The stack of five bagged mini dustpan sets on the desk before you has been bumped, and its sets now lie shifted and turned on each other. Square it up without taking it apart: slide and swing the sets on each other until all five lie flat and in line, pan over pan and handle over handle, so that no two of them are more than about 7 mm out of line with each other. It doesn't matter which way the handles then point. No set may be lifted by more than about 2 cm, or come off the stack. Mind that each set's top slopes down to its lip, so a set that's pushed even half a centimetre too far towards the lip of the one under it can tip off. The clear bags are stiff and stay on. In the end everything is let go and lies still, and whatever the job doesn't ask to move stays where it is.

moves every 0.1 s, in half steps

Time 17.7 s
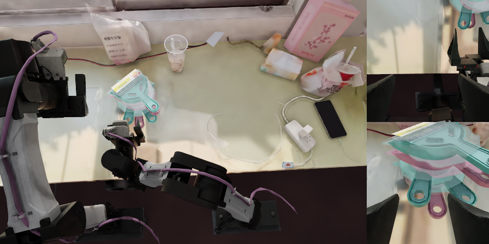C567 R452697332494505600600498506067 L425647318496587549600502504087

R495512514501526508500
R493516516502520506500
R495516516502518506500
R495512512502514504500
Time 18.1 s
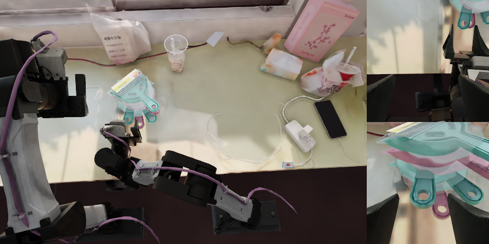C567 R450700334502504600600499498067 L425647318496587549600502504087

R497506510502512506500
R501504512502510504500
R501506514502510504500
R503508516502508504500
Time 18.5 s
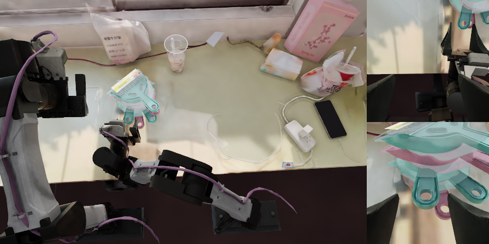C567 R449702335505504600600499495067 L425647318496587549600502504087

R503504514502508504500
R505500508500506502500
R506496504500506502500
R504494504502506504500
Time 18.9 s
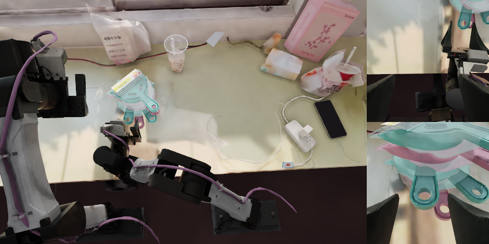C567 R450704336505504600600498495067 L425647318496587549600502504087

R504490504502506506500
R504492504502506504500
R504492504502506504500
R504492504502506504500
R504492504502506504500
R504492504502504504500
R504492504502504504500
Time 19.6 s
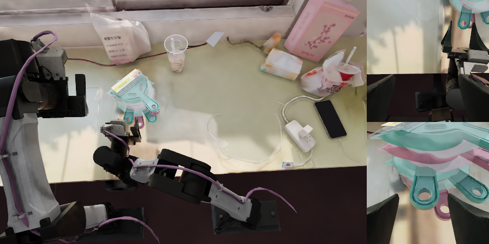C567 R450704336506504600600499494067 L425647318496587549600502504087

R504492504502504504500
R504494504
R504494504
R504494504
R504494504
R502494504500504502476
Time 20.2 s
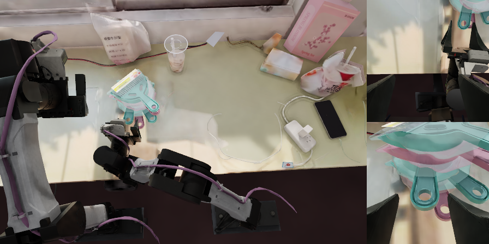C567 R450704336506504600600500494062 L425647318496587549600502504087

R498494504500502502476
R498494502500500502482
R498494502502500504494
R498494502
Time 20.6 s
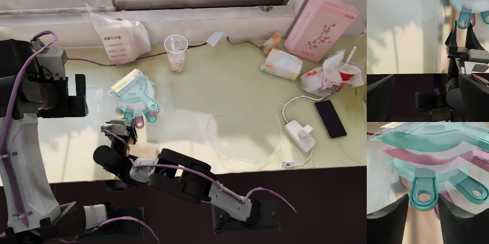C567 R450703337506504600600500494039 L425647318496587549600502504087

R498496500
hold
hold
R498498500500500500482
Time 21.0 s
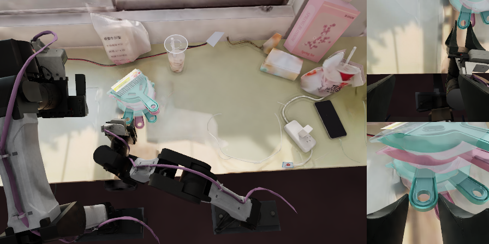C567 R450703337506504600600501494039 L425647318496587549600502504087

R498498500500500500482
R498498500500500500485
R498498500500500500485
R498498500500500500485
R494468502502498506490
R490436501505496512490
R504448498503486508490
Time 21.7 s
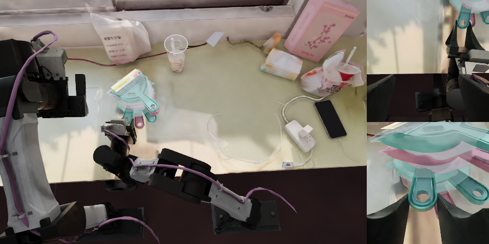C567 R450703337505504600600501495037 L425647318496587549600502504087

R516462495502474504490
R533462494504466502490
R538462499504460502490
R536462501504456500490
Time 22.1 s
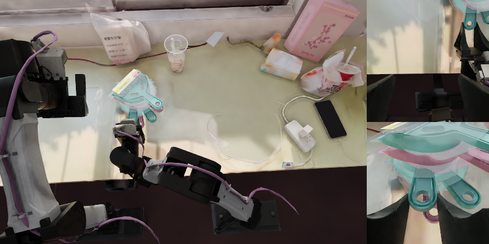C567 R456703336490504599600502510037 L425647318496587549600502504087

R532460500506454500490
R528462498506452502490
R524462496506450502490
R522462498508448503490
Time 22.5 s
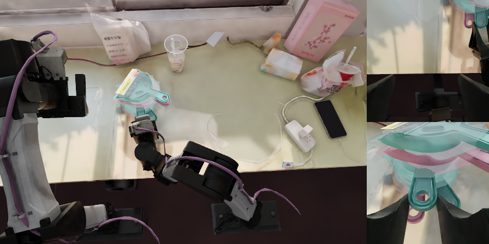C567 R464703338471505595596501529037 L425647318496587549600502504087

R522462498508448503490
R520464498508448501490
R520464496508448501490
R507466490510460503490
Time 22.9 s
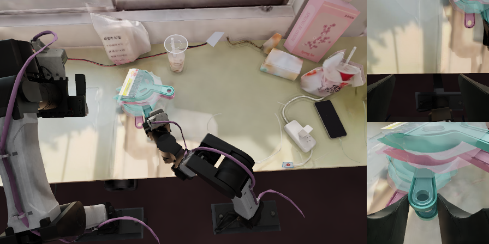C567 R470703341454505589589501546037 L425647318496587549600502504087

R503468488510464503490
R503468488510468503490
R505468488508474503490
R501466486508480503490
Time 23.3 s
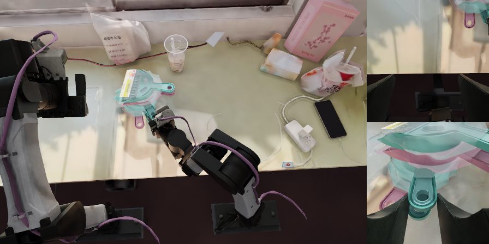C567 R472703342444504583583501556037 L425647318496587549600502504087

R499466486508484503490
R499474488508486503490
R497480488506490500490
R497486488504492500490
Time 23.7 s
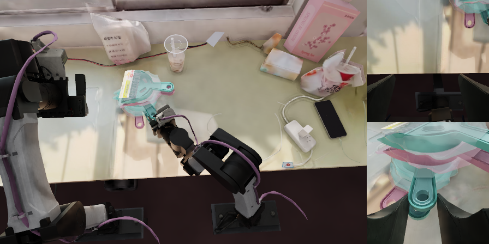C567 R472703342441504580581501559037 L425647318496587549600502504087

R495490490504492498490
R495496490502492498490
R495496490502494498490
R495494490502494498490
R495494490502494498490
R495494490502494498490
R495494490502494498490
R495494490502494498490
R495494490502494498490
R497494492502494498490
R499494492
R498496494
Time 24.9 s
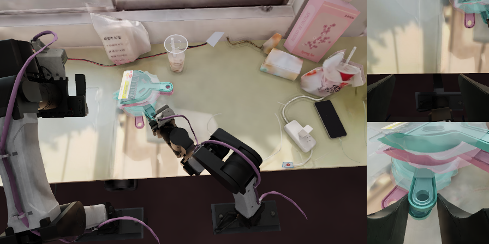C567 R472703342439505579580500561037 L425647318496587549600502504087

R500496494
R500496494
R500496494
R500496494
R502496496
R502496496
R500496496
R500496494
R500496494
R501502492
R503506490498496502490
R503512488
R503510488
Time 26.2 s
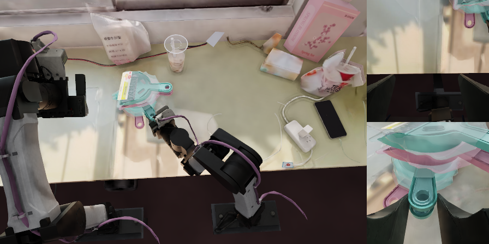C567 R471703341438504578578500562037 L425647318496587549600502504087

R503510492
R500506498
R498500500
hold
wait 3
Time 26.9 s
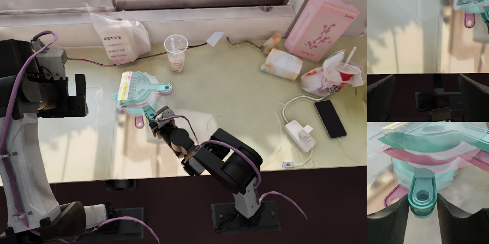C567 R471703341438505578578500562037 L425647318496587549600502504087

hold
hold
R498500500500500502532
R498500500500500502532
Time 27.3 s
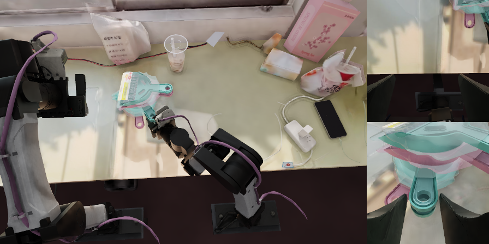C567 R471703340437505577578501563055 L425647318496587549600502504087

R500498502502500502523
R502498504
R504498504
R504498504
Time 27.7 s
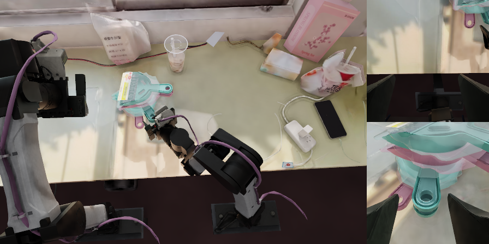C567 R470703340436505576576501564067 L425647318496587549600502504087

R504498504
R521486488500502500500
R538476471498500496500
R561462466500488498500
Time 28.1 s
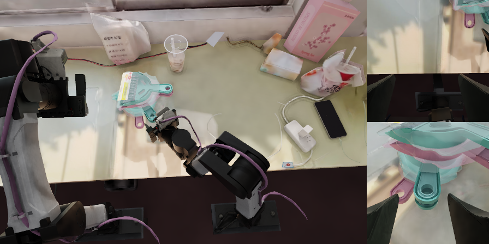C567 R473701336434508575575501566067 L425647318496587549600502504087

R572450475502480500500
R557472486500482500500
R538470501504476500500
R529468512506468502500
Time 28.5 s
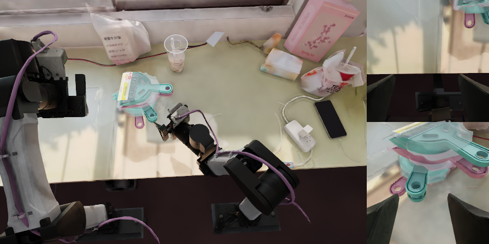C567 R482695336427507568568501573067 L425647318496587549600502504087

R540480525504464500500
R534484527504458500500
R526482530504452500500
R522482534506448502500
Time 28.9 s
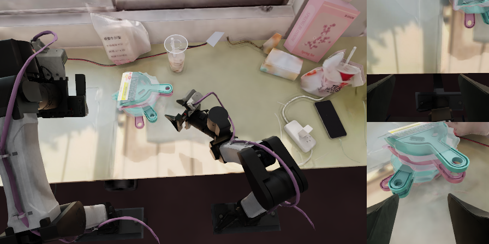C567 R490692342418507557557502582067 L425647318496587549600502504087

R519492538504446502500
R517500539502444502500
R511502541502444502500
R507504543502444502500
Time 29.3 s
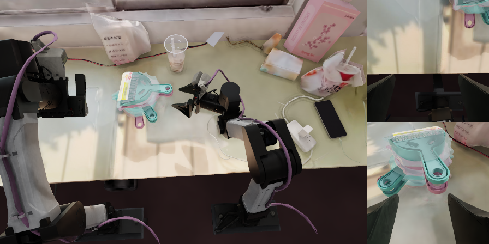C567 R494689353405505531532502595067 L425647318496587549600502504087

R495512542502446502500
R485520543504450502500
R486522527504466500500
R481526513502480500500
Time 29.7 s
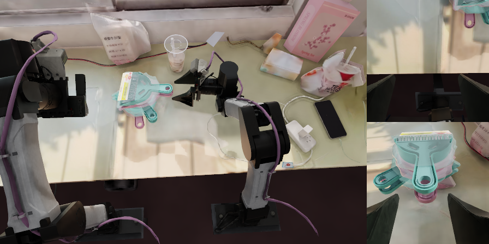C567 R491690359400503508508503600067 L425647318496587549600502504087

R475526508504490500500
R469528514
R469532514
R471526512
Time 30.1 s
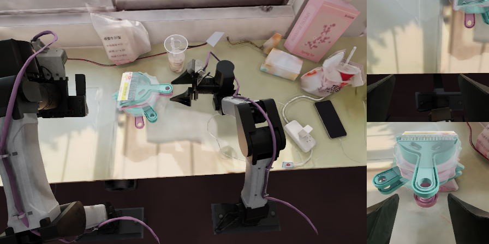C567 R489692360400503504504502600067 L425647318496587549600502504087

R475524514
R479522516
R477524516
R477526516498506500500
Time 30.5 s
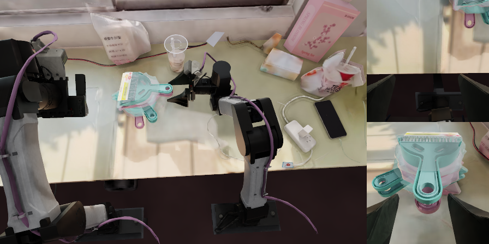C567 R486693359400503502502500600067 L425647318496587549600502504087

R479524518498506500500
R485522515496508500500
R491518513496508500500
R493516512496508500500
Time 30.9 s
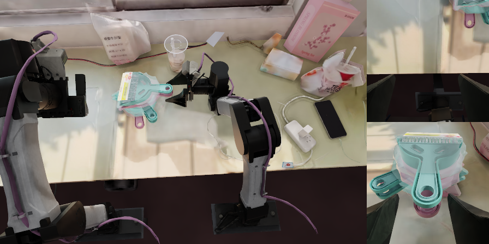C567 R485693359400502502502500600067 L425647318496587549600502504087

R493518512496508498500
R493518512496508498500
R493518512496508500500
R493514514500508500500
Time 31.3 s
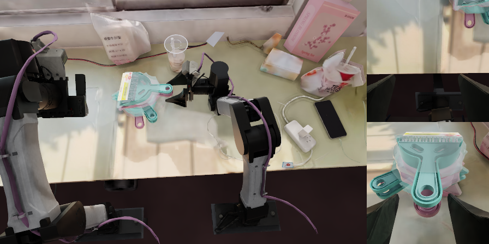C567 R485693359400502502502501600067 L425647318496587549600502504087

R493516512498506500500
R493518512496506498500
R493518512496506498500
R493516512498508500500
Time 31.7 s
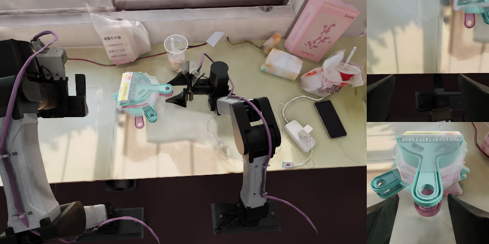C567 R485694359400503502502502600067 L425647318496587549600502504087

R493514514500508500500
R493516512500506500500
R493518512496506498500
R493518512496506498500
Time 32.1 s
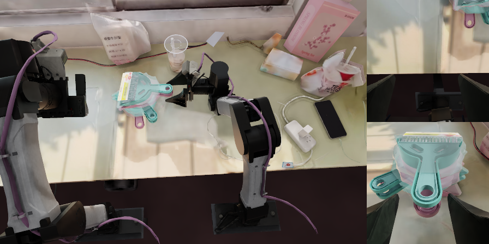C567 R485694359400503502502502600067 L425647318496587549600502504087

R493516512498506500500
R493512514502506500500
R493514512500506500500
R493516512498506500500
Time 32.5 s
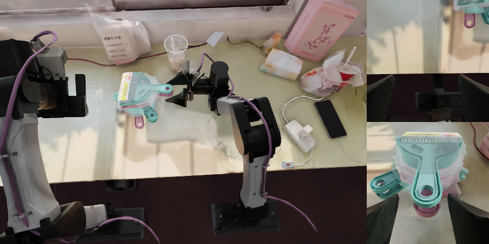C567 R485693359400503502502501600067 L425647318496587549600502504087

R493516512498506500500
R493518512498506500500
R493518512496506498500
R493518510496506498500
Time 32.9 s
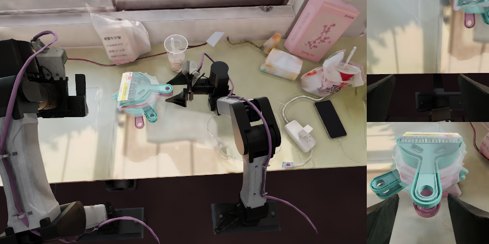C567 R485694359400503502502501600067 L425647318496587549600502504087

R493518512498506500500
R493514514500506500500
R493516512498506500500
R493518512498506500500
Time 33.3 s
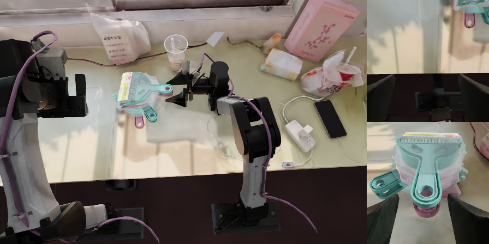C567 R485693359400502502502500600067 L425647318496587549600502504087

R493518512496506498500
R493518512496506498500
R493516512498506500500
R493512514502506500500
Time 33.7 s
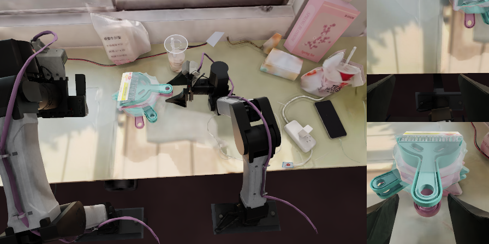C567 R485694359400503502502501600067 L425647318496587549600502504087

R493514512500508500500
R493516512498506500500
R493518512498506500500
R493518512496506498500
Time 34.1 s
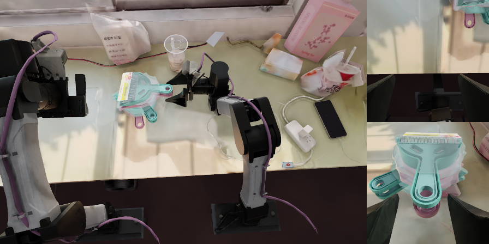C567 R485693359400502502502500600067 L425647318496587549600502504087

R493518510496506498500
R493516512498506500500
R493514514500506500500
R493514512500506500500
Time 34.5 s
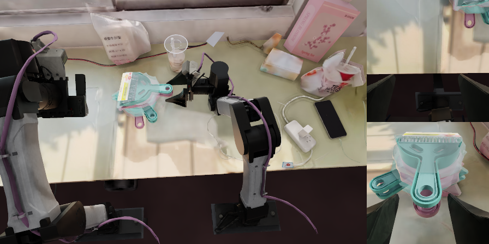C567 R485693359400503502502501600067 L425647318496587549600502504087

R493516512498506500500
R493518512498506500500
R493518512496506498500
R493518510496506498500
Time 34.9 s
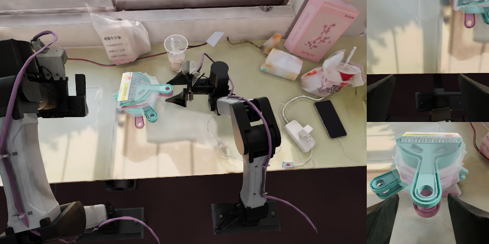C567 R485694359400503502502501600067 L425647318496587549600502504087

R493516512498506500500
R493514514500506500500
R493514512500506500500
R493516512498506500500
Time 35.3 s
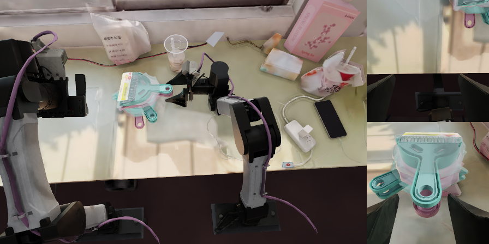C567 R485693359400503502502501600067 L425647318496587549600502504087

R493518512498506500500
R493518512496506500500
R493518512496506498500
R493518510496506498500
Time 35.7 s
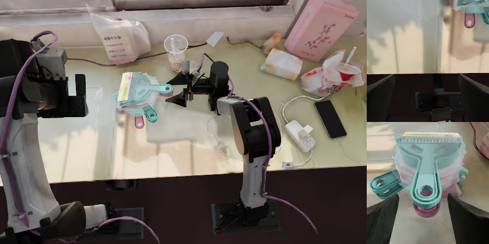C567 R485694359400503502502501600067 L425647318496587549600502504087

R493516512498506500500
R493514512500506500500
R493514512500506500500
R493518512498506500500
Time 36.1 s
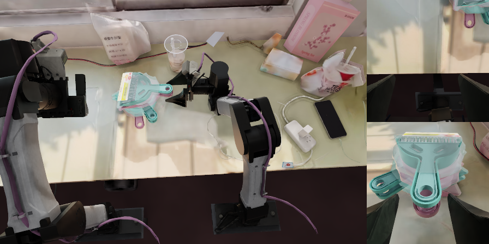C567 R485693359400502502502500600067 L425647318496587549600502504087

R493518512498506500500
R493518512496506498500
R493520510496506498500
R493518512498506500500
